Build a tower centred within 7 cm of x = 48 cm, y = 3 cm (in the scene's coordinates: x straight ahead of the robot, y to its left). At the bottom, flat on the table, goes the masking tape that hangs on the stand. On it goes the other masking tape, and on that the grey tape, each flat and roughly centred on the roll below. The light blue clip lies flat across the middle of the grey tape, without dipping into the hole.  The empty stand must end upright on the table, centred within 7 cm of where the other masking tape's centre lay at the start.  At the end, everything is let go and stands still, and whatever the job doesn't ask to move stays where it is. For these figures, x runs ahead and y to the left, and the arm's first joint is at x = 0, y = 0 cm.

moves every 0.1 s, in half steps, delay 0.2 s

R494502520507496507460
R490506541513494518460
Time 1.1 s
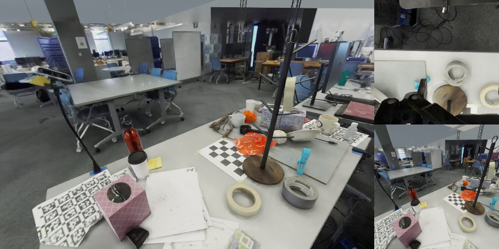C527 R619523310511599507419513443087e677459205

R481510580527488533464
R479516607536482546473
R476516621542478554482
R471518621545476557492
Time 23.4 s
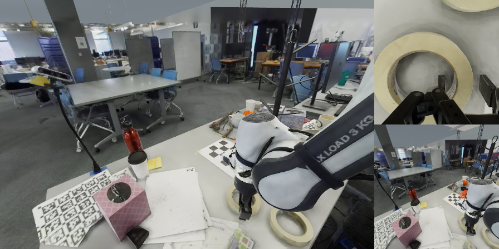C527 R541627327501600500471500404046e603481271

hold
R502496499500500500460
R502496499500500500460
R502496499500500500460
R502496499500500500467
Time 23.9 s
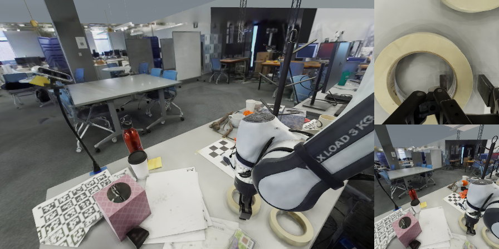C527 R541627327501600500471500404038e603481271

R502496499500500500476
R502496499500500500478
R502498499500500500478
R502498499500500500478
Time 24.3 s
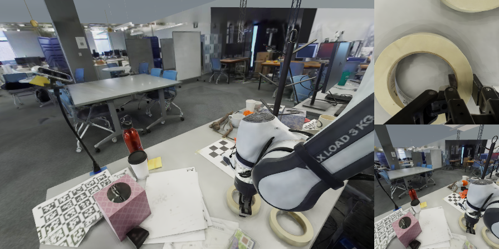C527 R541627327501600500471500404022e603481271

R502498499
R502498499
R500498500
R500498500
R500476500
R500454500
R514414492
R531378481
R579390445
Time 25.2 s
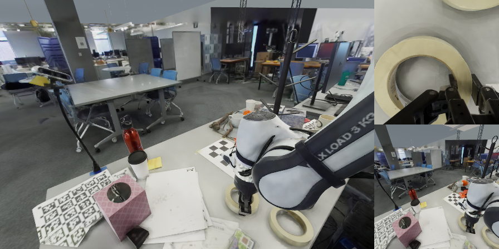C527 R540625328500600500471500404021e605480270

R621414414
R655456386
R667486371
R638518392
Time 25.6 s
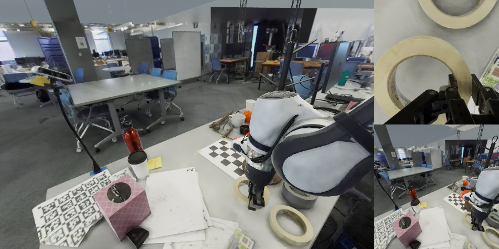C527 R548613321499600499471499404021e613470265

R601538417
R555538452
R522534479
R501522497
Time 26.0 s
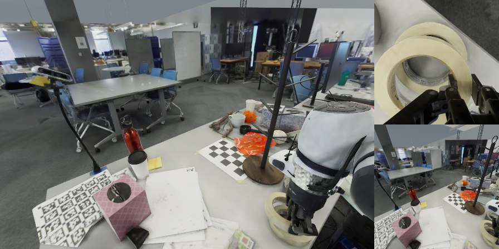C527 R568616306500600498471498404021e622462259

R491516505
R488512507
R488510507
R488508507
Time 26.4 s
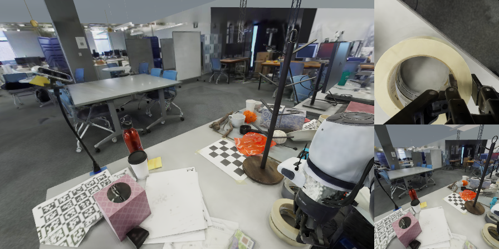C527 R571619304500600499471499404021e622462259

R489506509
R491506508
R491504508
R491504505
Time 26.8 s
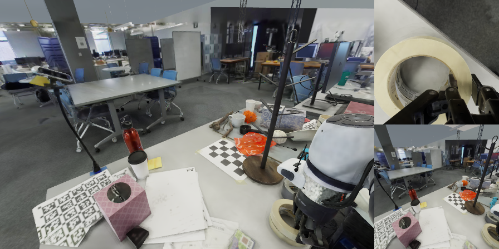C527 R570620304500600499471499404021e621463259

R491502505
R491502505
R491502505
R491502505
R491502505
R493502504
R495502503
hold
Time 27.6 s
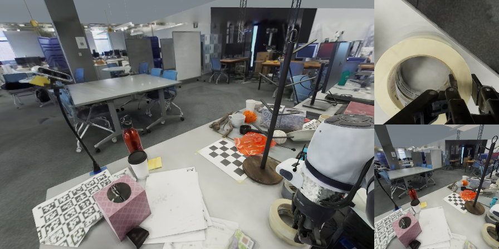C527 R570620304500600500472500404021e621463259

hold
hold
hold
hold
